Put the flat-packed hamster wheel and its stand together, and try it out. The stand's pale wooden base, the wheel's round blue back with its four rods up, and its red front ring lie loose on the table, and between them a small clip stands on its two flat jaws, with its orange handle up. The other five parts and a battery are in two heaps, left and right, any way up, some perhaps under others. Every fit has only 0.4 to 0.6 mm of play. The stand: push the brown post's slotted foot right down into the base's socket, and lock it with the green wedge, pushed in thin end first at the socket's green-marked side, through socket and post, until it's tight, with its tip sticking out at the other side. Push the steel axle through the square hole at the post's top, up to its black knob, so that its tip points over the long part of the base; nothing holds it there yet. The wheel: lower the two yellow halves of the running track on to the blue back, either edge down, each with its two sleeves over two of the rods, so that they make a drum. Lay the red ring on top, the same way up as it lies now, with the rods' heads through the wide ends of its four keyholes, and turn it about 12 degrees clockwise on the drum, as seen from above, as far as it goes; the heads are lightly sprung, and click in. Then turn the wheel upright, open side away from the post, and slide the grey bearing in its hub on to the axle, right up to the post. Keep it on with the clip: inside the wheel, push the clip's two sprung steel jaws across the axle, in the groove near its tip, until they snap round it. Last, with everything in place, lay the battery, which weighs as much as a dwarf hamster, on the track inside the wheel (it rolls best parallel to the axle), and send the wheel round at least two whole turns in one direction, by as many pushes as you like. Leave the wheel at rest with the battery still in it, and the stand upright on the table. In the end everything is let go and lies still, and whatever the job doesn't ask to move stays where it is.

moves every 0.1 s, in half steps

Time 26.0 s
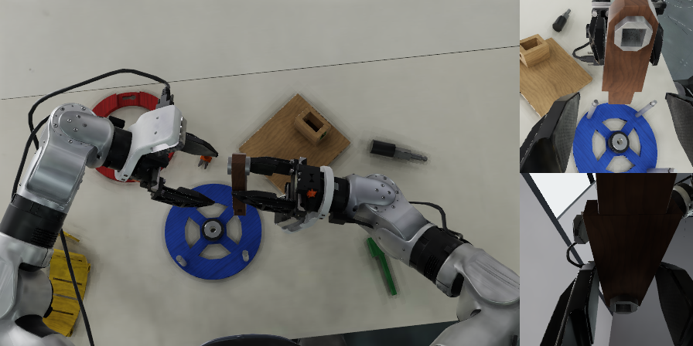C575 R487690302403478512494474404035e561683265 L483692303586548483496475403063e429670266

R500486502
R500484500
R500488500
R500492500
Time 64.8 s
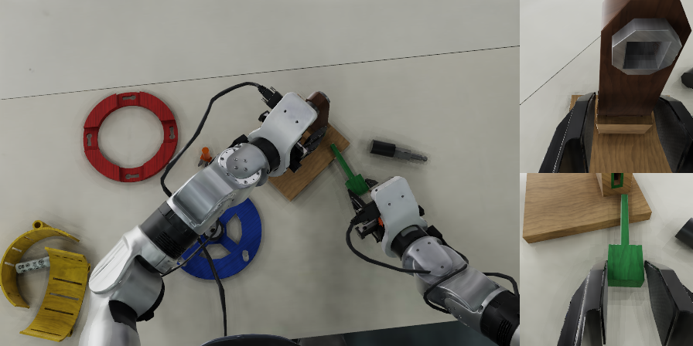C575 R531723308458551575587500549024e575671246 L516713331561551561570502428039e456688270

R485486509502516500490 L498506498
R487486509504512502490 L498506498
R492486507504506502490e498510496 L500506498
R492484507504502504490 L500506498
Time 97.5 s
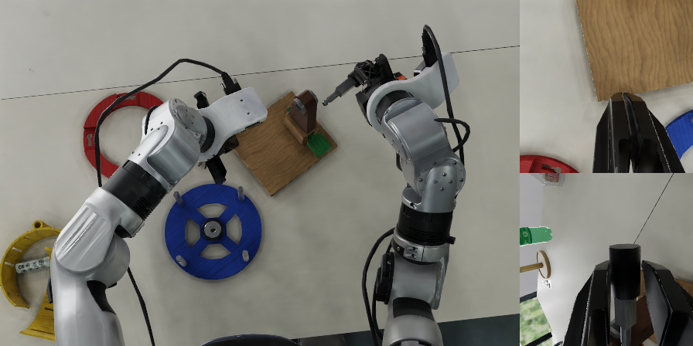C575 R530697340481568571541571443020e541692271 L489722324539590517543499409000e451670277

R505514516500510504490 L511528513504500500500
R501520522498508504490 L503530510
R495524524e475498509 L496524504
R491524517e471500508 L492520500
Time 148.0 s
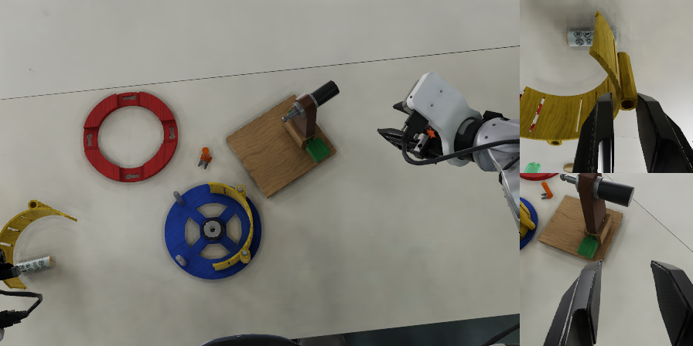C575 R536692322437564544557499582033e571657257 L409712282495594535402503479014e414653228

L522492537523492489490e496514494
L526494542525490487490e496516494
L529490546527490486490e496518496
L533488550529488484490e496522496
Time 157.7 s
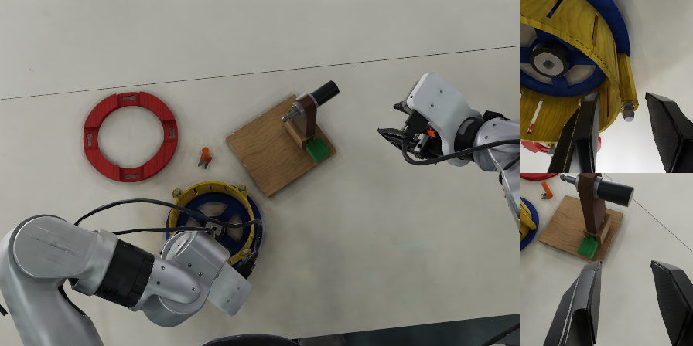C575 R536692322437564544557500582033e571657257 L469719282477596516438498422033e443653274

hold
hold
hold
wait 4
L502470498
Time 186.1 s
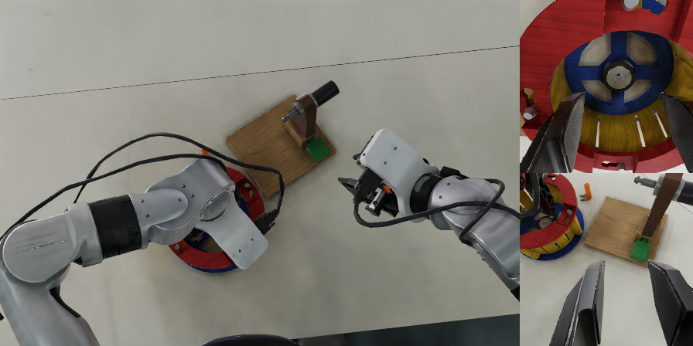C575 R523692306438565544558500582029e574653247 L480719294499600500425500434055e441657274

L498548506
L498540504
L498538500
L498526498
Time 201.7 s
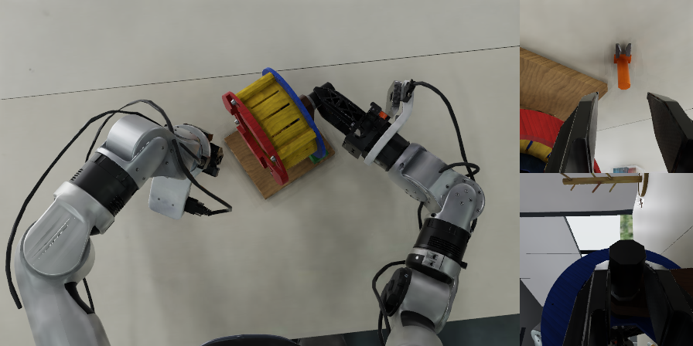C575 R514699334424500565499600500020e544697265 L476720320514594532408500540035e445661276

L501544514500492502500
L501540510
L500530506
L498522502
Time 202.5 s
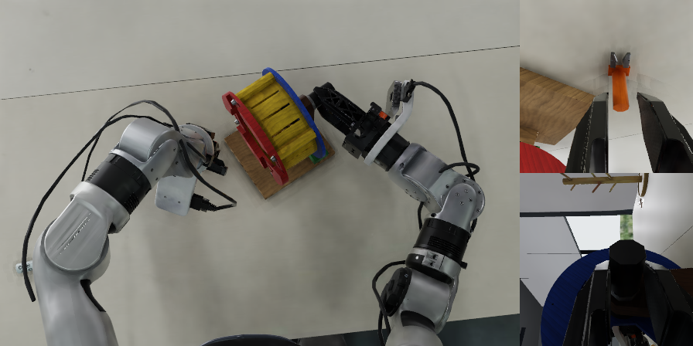C575 R514699334424500565499600500020e544697265 L476726323512594533407499538014e448664277

L502508494498502500481
L500508494498500500492
L500506494498500500492
L500506494498500500492
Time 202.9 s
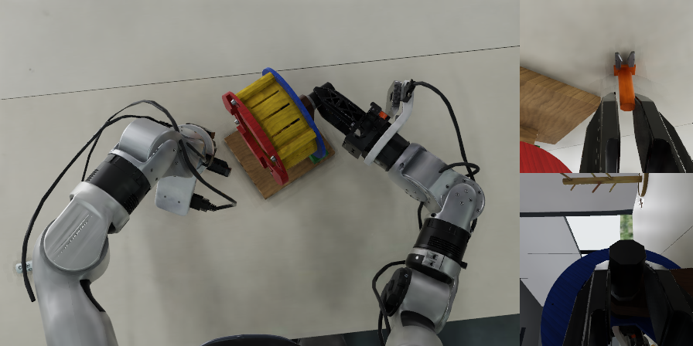C575 R514699334424500565499600500020e544697265 L476726323513593533407499538009e448664277

L500506494
L500506496
L500506496
L498506496
L500506494
L500506496
L498506496
L498506496
L500506496
L498506496
L498506496
L500506496
L498506496
L500478496500498496492
L504450494503498490492
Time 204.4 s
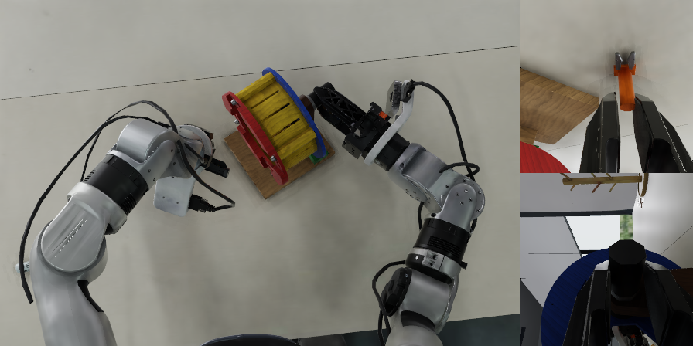C575 R514699334424500565499600500020e544697265 L475725322513594533407500537009e446664276

L514440493510494469492
L524436499521492449492
L532444500526490437492
L540444500528492436492
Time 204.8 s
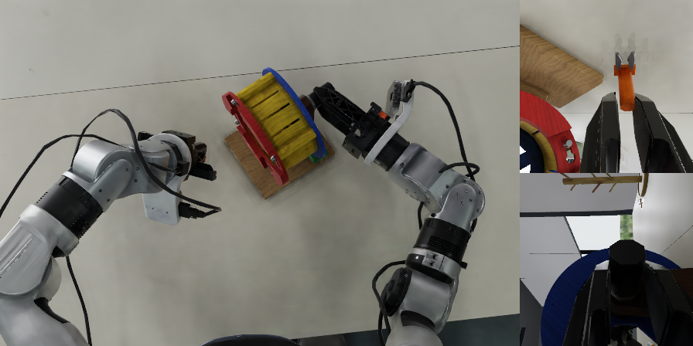C575 R514699334424500565499600500020e544697265 L475719320533585542407521531009e434665270

L544442505530490434492
L538440506532488434492
L534438508532488436492
L527436510534488436492
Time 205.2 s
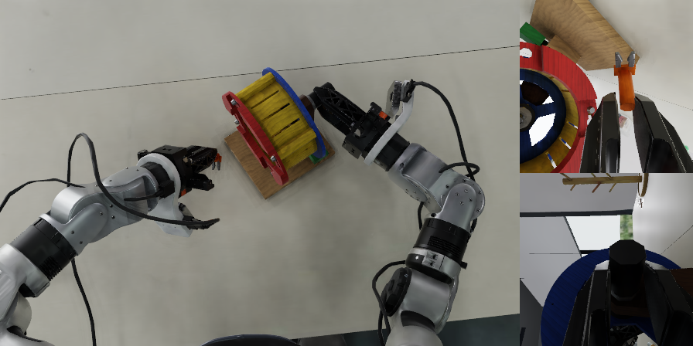C575 R514699334424500565499600500020e544697265 L480715318556561556418551527009e425671261

L523436509534488436492
L519436509534486438492
L517434509534486438492
L515434509534486438492
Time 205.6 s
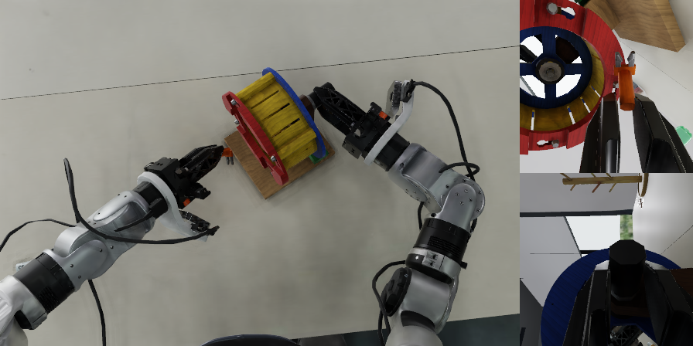C575 R514699334424500565499600500020e544697265 L483709318567529568439574529009e423678254

L514436507534486438492
L510438505532484438492
L506444504529486446492
L502450506527486454492
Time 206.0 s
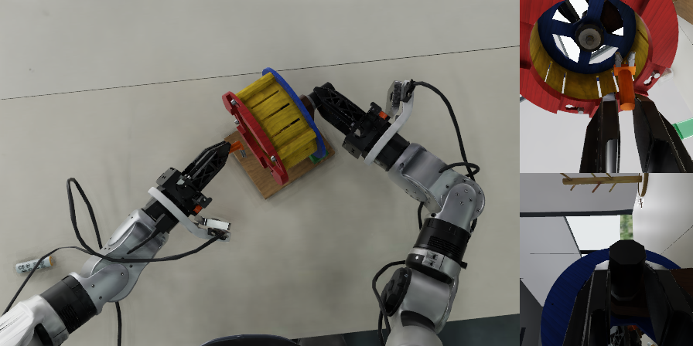C575 R514699334424500565499600500020e544697265 L486702318565494576465586537009e426688251

L498460506520490467492
L498468504516492475492
L496474504511496487492
L498482502506498492492
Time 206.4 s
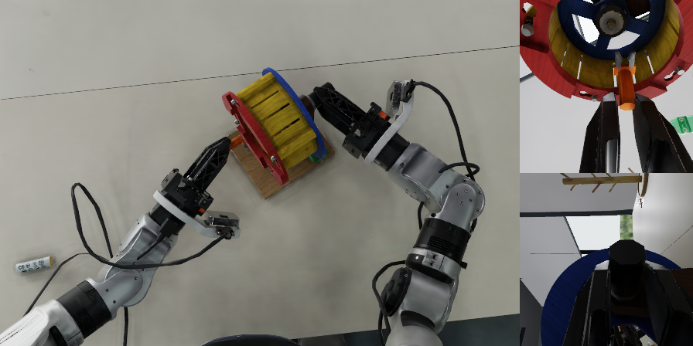C575 R514699334424500565499600500020e544697265 L487699318561481577474587542009e428692250

L498486502
L498488502
L498488502
L498488502
L500490502
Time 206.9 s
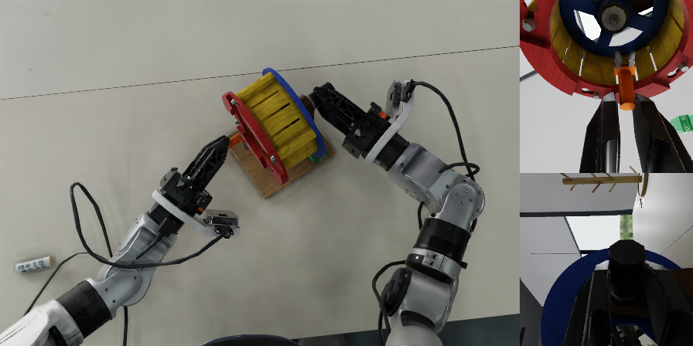C575 R514699334424500565499600500020e544697265 L486698318560480577475587542009e428692250

L500492500
L500494500
L500496500
hold
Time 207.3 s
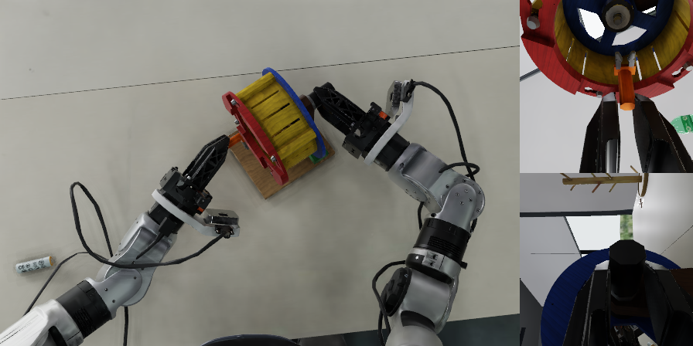C575 R514699334424500565499600500020e544697265 L486698318560479577475587543009e428692251

hold
L509492513504502504492
L518484525507504510492
L532490534503502510492
L540500533500502506492
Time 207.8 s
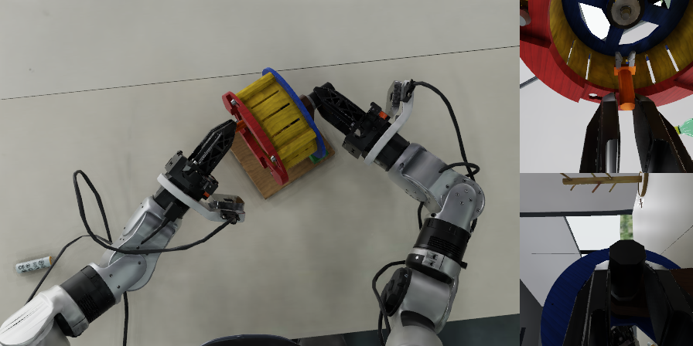C575 R514699334424500565499600500020e544697265 L490694323562478576473585546009e431691255

L544502533
L542502535
L527504522
L511508511
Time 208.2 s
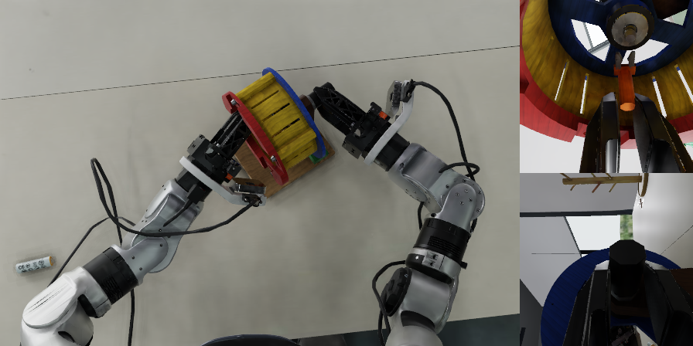C575 R514699334424500565499600500020e544697265 L496694328562479576473585546009e436692259

L504506502
L504502500
L506500498
L506500498
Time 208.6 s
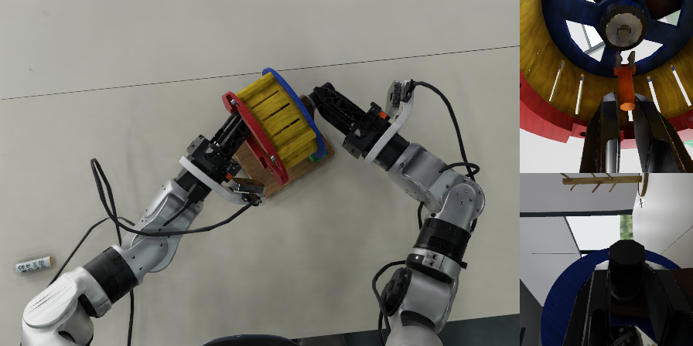C575 R514699334424500565499600500020e544697265 L496695328562480576472585545009e436692260

L504500498
hold
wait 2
L508500502
L512500505502504500492
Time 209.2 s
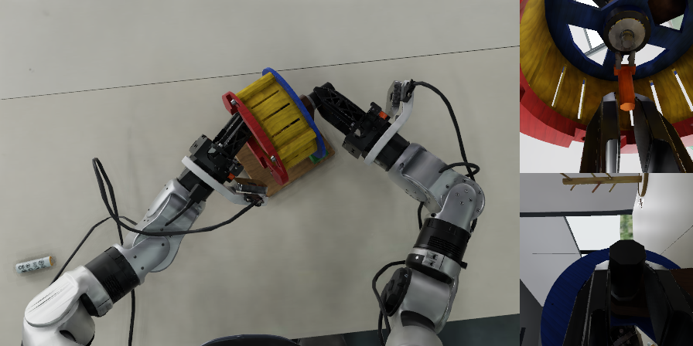C575 R514699334424500565499600500020e544697265 L497694328563479575473585546009e437692260

L512502507
L508504506
L504504504
hold
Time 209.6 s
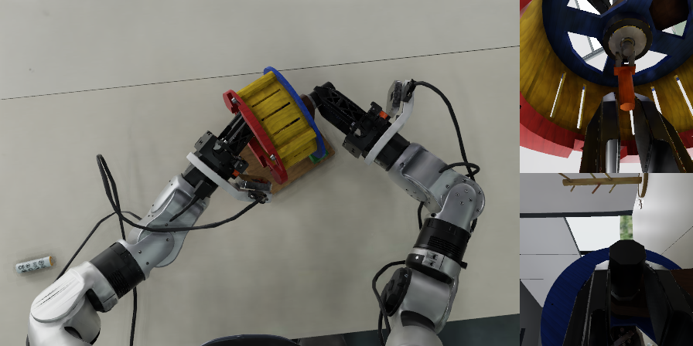C575 R514699335425500566499600500020e544697265 L498695329563479574473584547009e438692261

L502504496
L504504494
L507506490
L509508489
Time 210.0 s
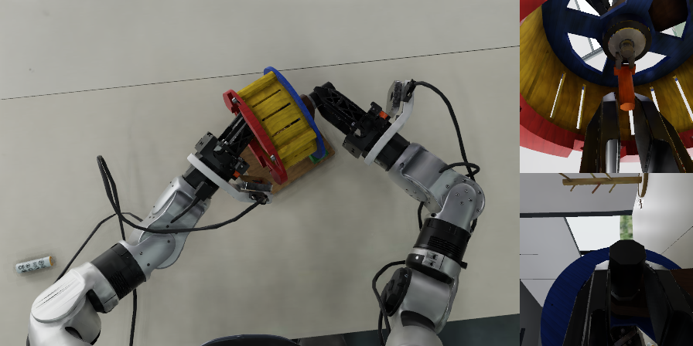C575 R514699335424500566499600500020e544697265 L499695328563479575473584547009e438692261

L509510487
L509510487
L511510487
L511510487
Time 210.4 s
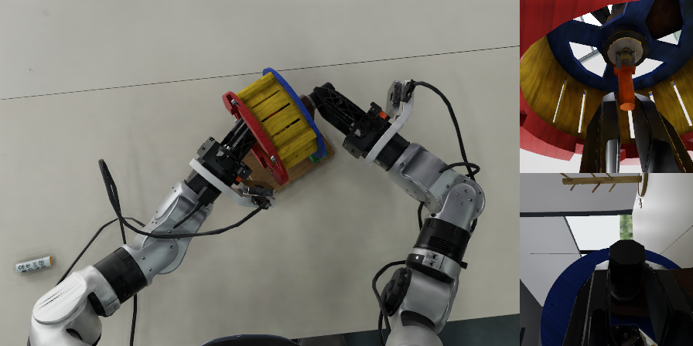C575 R514699334424500565499600500020e544697265 L499696327562479575472584547009e438693260

L509510489
L509508491
L506508492
L504506494
L504506494
L506506492
L506506494
L506506494
L504506494
L504506496
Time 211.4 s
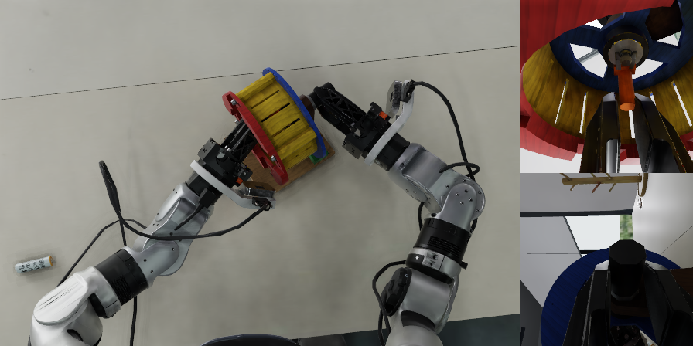C575 R514699334424500565500600500020e544697265 L499696327562478575472584547009e439693260

L504504496
L502504496
L502504496
hold
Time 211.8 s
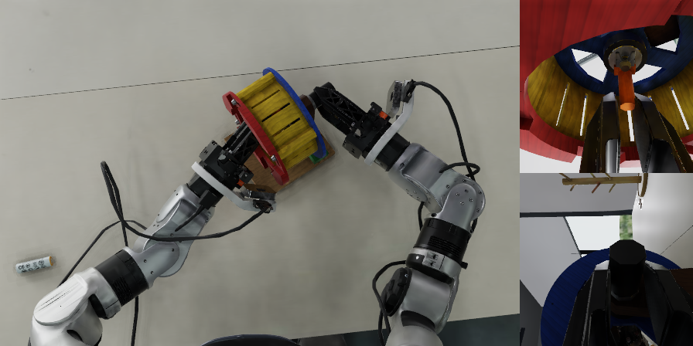C575 R514699334424500565500600500020e544697265 L500697326563479575473584547009e439693260

hold
hold
R500500500500500500526 L498498502502498500520
R500500500500500500526 L498498502502498500520
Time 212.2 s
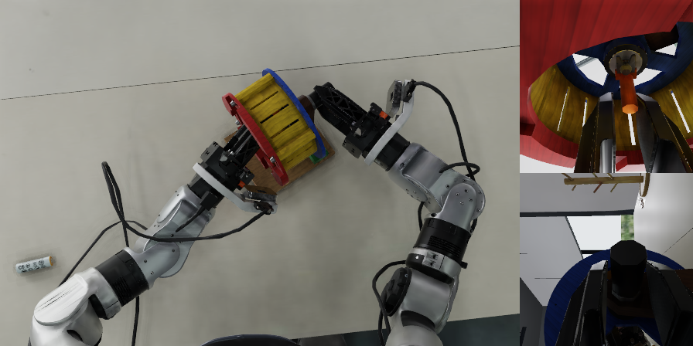C575 R514699334424499565499600501033e544697265 L501697325564479574473584547020e439693260

R500502500498500500519 L496498504502498500514
R502506500 L492494507
R502506500 L492496506
R502504500 L494496506
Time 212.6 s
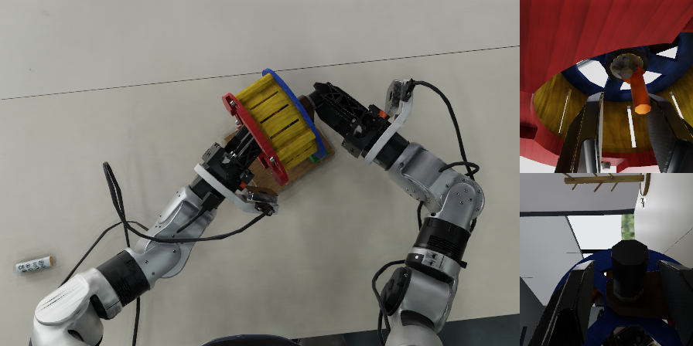C575 R514699334424499565499600500044e544697265 L501697325564479574473584547027e439693260

R502504500 L494496506
L496498504
hold
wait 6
R525502480502500496500 L491500487
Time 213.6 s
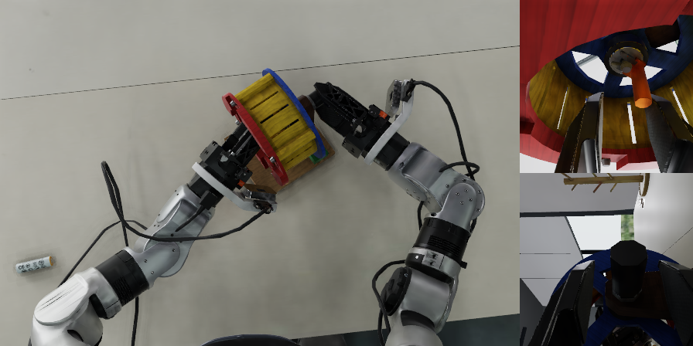C575 R514699334424499565499600500044e545697264 L500697326564479574473584547027e438693259

R549502459502500492500 L480502475
R553492459512496471500 L472502462
R540480472521490455500 L474500460
R527486484522488443500 L459502453492496500500
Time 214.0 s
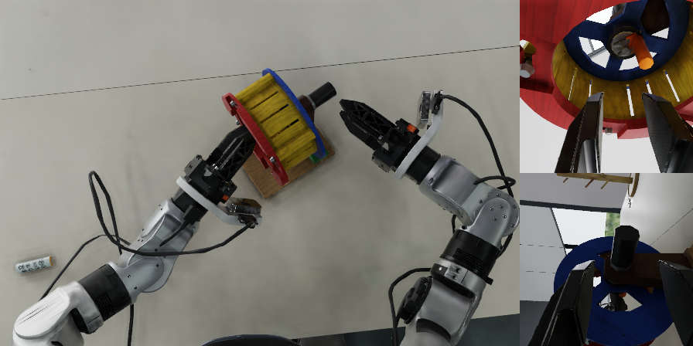C575 R523698328423509564517598507044e551696261 L494697320563480575472584546027e432692255

R517496487520488439500 L443506446482492499500
R515494489522488439500e545470493 L432510460464482498506
R519494491522490439500e549466491 L435510478450476495506
R517494491522490441500 L435514488442470492508
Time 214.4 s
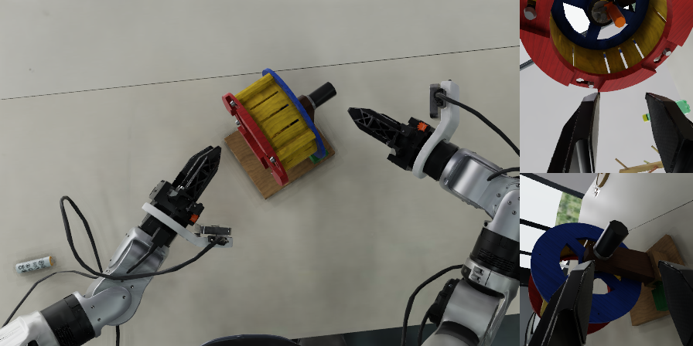C575 R527697326426530561551584521044e559691261 L481699315553498585467591523034e423687247

R511492491522488443500 L430520490440468494505
R521494491520490439500 L429522490440468494500
R524492493522490439500 L429524488438468494500
R526490494522490439500e537456490 L429526484438468494500
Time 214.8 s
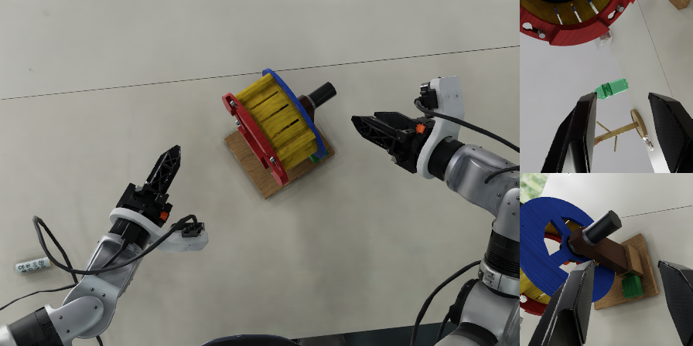C575 R531696324435547560574558534044e563685260 L467702314535528589468593484037e417678243

R526492496522492439500e535454486 L427530478436468494500
R524488497524492441500 L426530471436468496500
R518486497524490443500 L426530467436468496500
R528486500526492441500 L428528462438468496500
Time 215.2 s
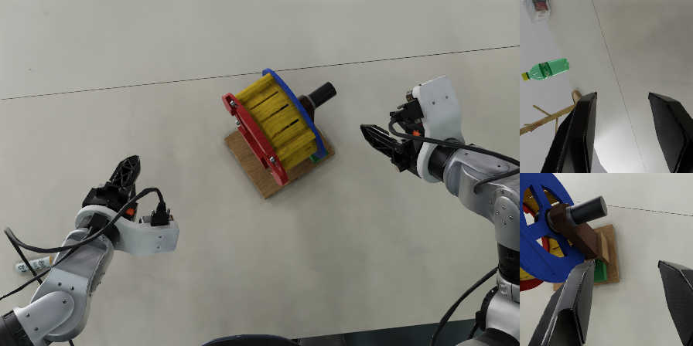C575 R534694323450561562586524546044e568678258 L454706309519559578476580445037e414669240

R532484500526494439500 L428526458438466494500
R526488504518498461500 L427526451438466496500
R518488507511502481500e510476493 L423526447438466496500
R515492509504504494500e508480493 L423526441438466496500
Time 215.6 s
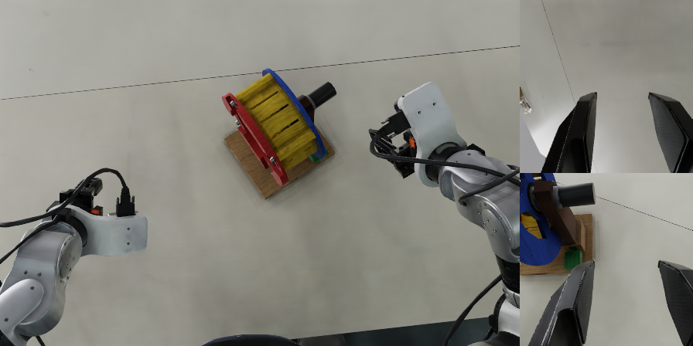C575 R537694322461565565586501551044e570675257 L441710301506584554490555417037e414661238

R511490509504504498500 L426526437438466496500
R507490508504504502500 L424524435440464496500
R509486509506506500500 L422524433438464498500
R509488509504506500500 L428522435444468499500
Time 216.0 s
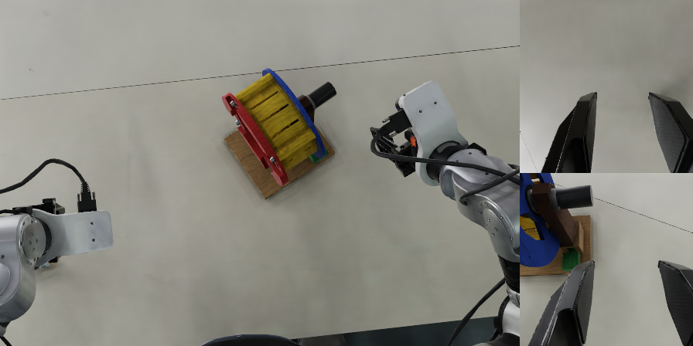C575 R537693323462565566587501550044e571673257 L429713290500597523509523403037e414658237

R508494504 L435520444450472499500
R504498500 L451516455462478500500
L462512468472482500500
Re504490494 L475508478484490501500
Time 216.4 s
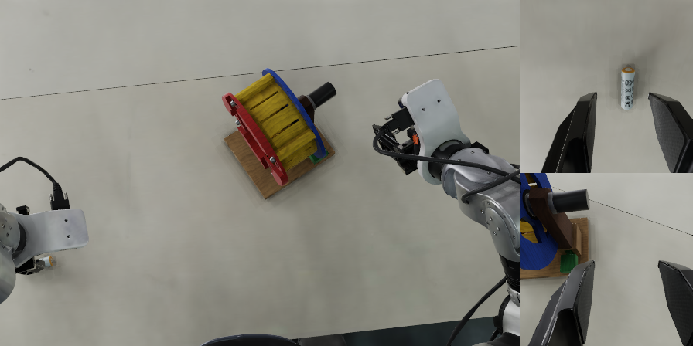C575 R538692323462564567587501549044e571673257 L422715284500600503520503402037e414658238

Re504490494 L485506489492494502500
L490504493
R498504500 L490504493
L490504493
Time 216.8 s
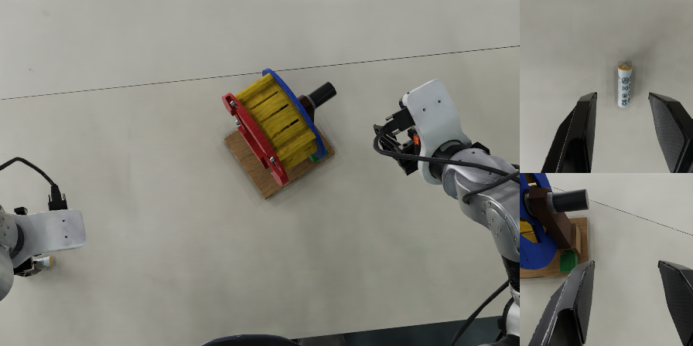C575 R538692323462564567587501549044e571672256 L421715283500600501520501402037e414659238

L492504494
L492504496
L492502496
L494502498
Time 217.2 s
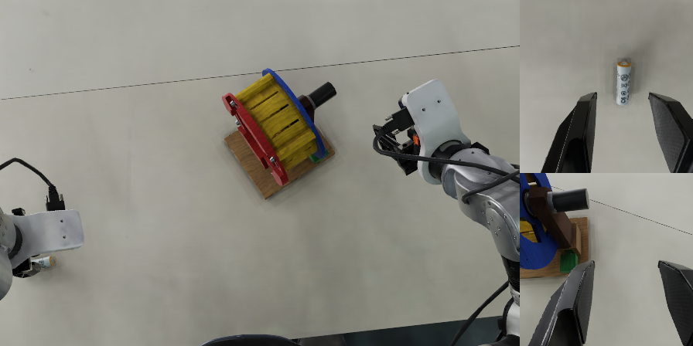C575 R538693323462564567587501549044e571672256 L420716283499600500521501402037e414659238

hold
hold
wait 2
L500522498
L498544496500498498500
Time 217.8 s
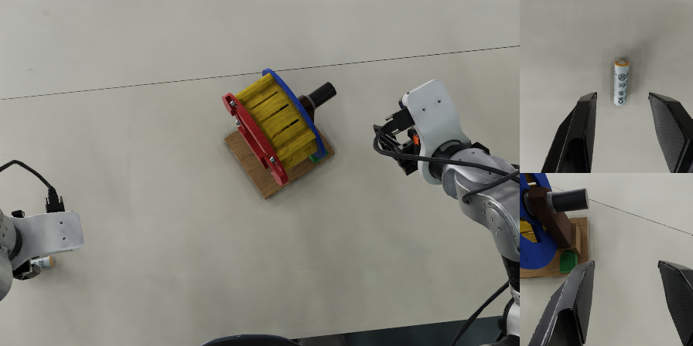C575 R538693323462564567587501549044e571672256 L420718282499600499522499402037e414659238

L498552496
L498546498
L498538500
L500534500
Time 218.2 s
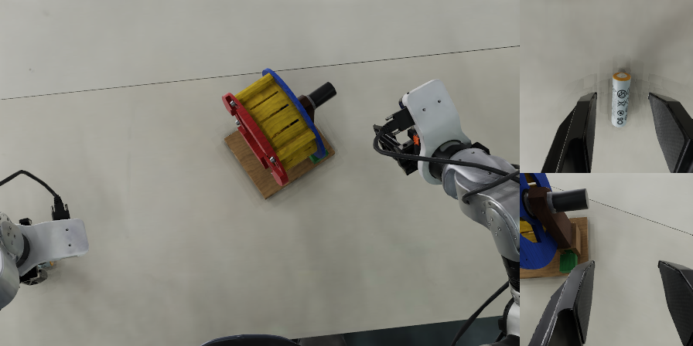C575 R538693323462564567587501549044e571672256 L420726281500600499523499403037e414663238

L500524500
L500516500
L500508500
L502504500
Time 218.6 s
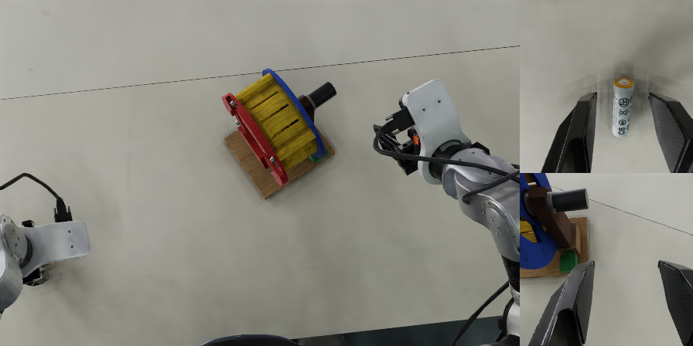C575 R538693323462564567587501549044e571672256 L420728281500600500523500403037e414664239

L502502500498502500463
L502502500498502500463
L502500500500500500478
L502500502500500500488
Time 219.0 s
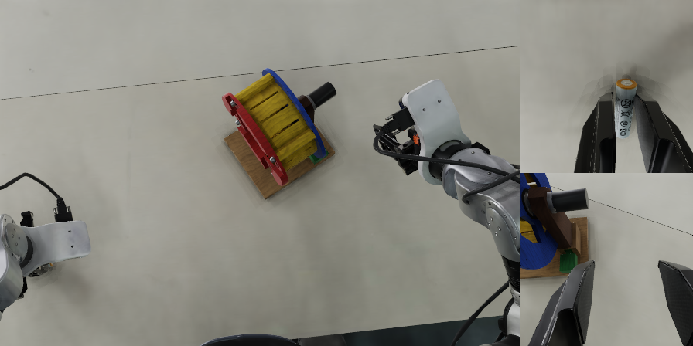C575 R538693323462564567587501549044e571672256 L419729281499600499523500403013e414664239

L502500500500500500488
L502500500500500500488
hold
hold
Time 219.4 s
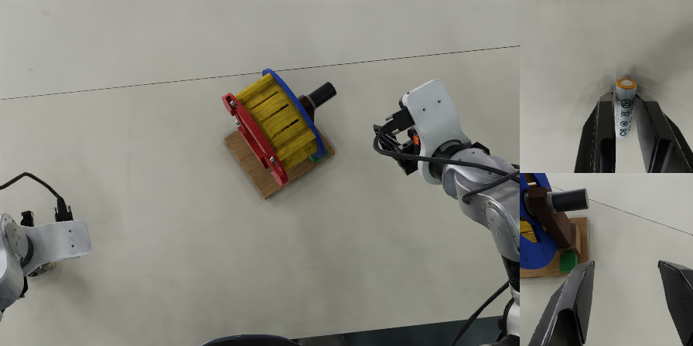C575 R538693323462564567587501549044e571672256 L419729282499600499523500403013e414664239

hold
hold
L502476500
L504452502
L534452530500484492490
